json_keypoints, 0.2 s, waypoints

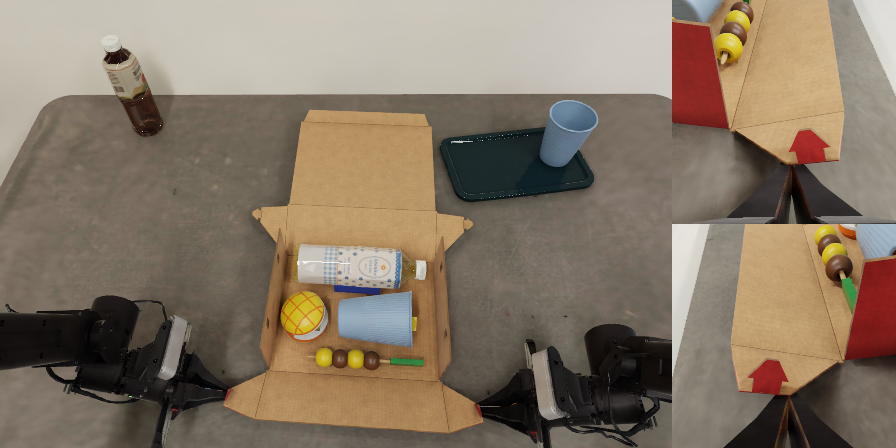R 175 -186 32, 5 86 -51, 98 -13 -13, 0. L 192 159 30, -5 -86 -51, -99 -1 12, 0. Camera 1 -4 718, 57 2 -82, 1 -100 -1
{"right": {"points": [169.2, -289.5, 93.5, 165.0, -185.0, 33.7, 184.7, -187.6, 31.2]}, "left": {"points": [199.0, 262.0, 91.5, 182.5, 158.8, 31.7, 202.3, 159.0, 29.2]}}

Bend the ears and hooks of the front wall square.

{"right": {"points": [180.9, -279.5, 112.6, 176.4, -174.5, 53.8, 196.1, -177.0, 51.2]}, "left": {"points": [210.4, 250.5, 111.8, 193.8, 147.0, 52.6, 213.6, 147.1, 50.2]}}
